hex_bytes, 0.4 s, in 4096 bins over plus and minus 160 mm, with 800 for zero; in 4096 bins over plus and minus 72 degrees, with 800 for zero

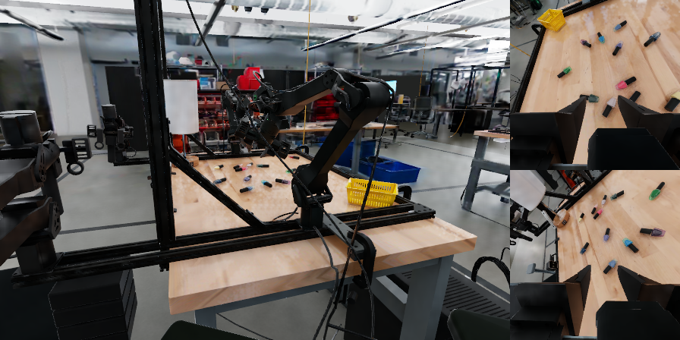R 3 194 900, -32 69 66, 90 44 -3, 39. L -24 233 1291, 29 72 -63, -96 22 -19, 46. Camera 351, 0 27 96, 100 0 0

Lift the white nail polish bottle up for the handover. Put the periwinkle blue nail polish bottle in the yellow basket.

6E87E1A9055B5BEA6586C77A8BD96B6695439F66E0
